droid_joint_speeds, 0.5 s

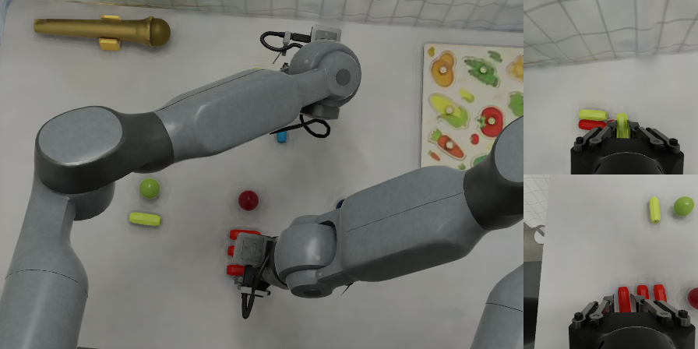R joints 32 71 -111 116 86 -22 14, 262 36 40, 0 34 -94, 100 -3 -1, 26. L joints -6 -87 65 -55 -129 28 -67, 596 -38 48, 35 12 -93, -2 -99 -13, 18. Camera 118 -16 1331, 23 2 -97, 9 -100 0

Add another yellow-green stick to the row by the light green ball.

[0.11, -0.29, 0.13, -0.01, 0.72, 0.08, 0.42, 0.69, -0.45, 0.99, 0.55, -1.12, 0.58, 0.47, 1.21, 1.00]
